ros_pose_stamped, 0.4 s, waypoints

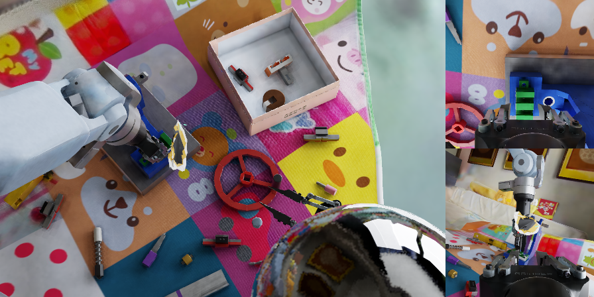R 294 -107 139, 79 61 -2, 58 -75 32, 28. L 486 29 70, 9 -27 -96, 95 32 0, 46. Camera 33 93 1113, 35 -15 -92, -40 -92 0
right_pose: {position: {x: 0.2943, y: -0.1067, z: 0.1393}, orientation: {x: -0.629, y: -0.338, z: -0.690, w: 0.114}}
right_gripper: {position: 0.0283}
left_pose: {position: {x: 0.4865, y: 0.0286, z: 0.0697}, orientation: {x: 0.578, y: 0.803, z: -0.086, w: 0.117}}
left_gripper: {position: 0.0461}

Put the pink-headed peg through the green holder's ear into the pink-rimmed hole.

right_pose: {position: {x: 0.2628, y: -0.2017, z: 0.0772}, orientation: {x: -0.723, y: -0.290, z: -0.613, w: 0.128}}
right_gripper: {position: 0.0288}
left_pose: {position: {x: 0.4839, y: 0.0403, z: 0.1082}, orientation: {x: 0.578, y: 0.803, z: -0.084, w: 0.116}}
left_gripper: {position: 0.0472}
